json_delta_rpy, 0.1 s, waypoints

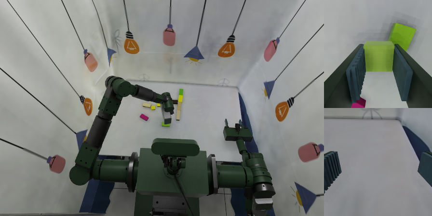R 397 -407 57, 93 -1 -37, -1 -100 0, 86. L 402 42 48, -1 0 -100, -97 -24 0, 27. Camera -145 34 1211, 47 2 -88, 5 -100 0

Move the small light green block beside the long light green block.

{"right": {"position": {"x": -0.2, "y": 0.2, "z": 0.4}, "rotation": {"roll": 0.1, "pitch": -0.1, "yaw": 0.0}}, "left": {"position": {"x": -56.5, "y": 44.1, "z": -0.6}, "rotation": {"roll": -0.2, "pitch": -0.9, "yaw": -0.5}, "grip": 0.16}}
